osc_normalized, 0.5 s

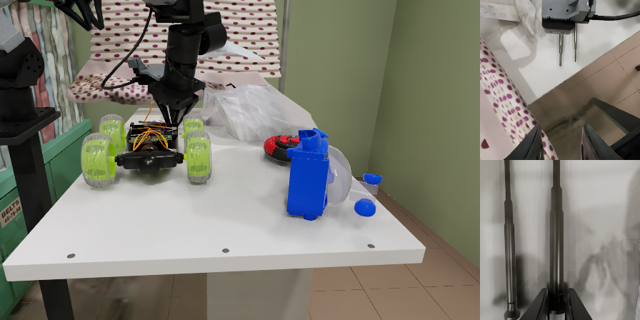R 297 222 17, -16 33 -93, 60 78 17, 14. L 140 314 205, 45 -19 -87, -57 -81 -12, 28. Camera 332 -467 195, 14 92 -36, 99 -14 3

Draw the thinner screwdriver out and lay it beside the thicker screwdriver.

[0.000, -0.006, -0.003, -0.005, -0.004, 0.003, 0.41, 0.000, 0.000, 0.000, 0.000, 0.000, 0.000, 0.43]
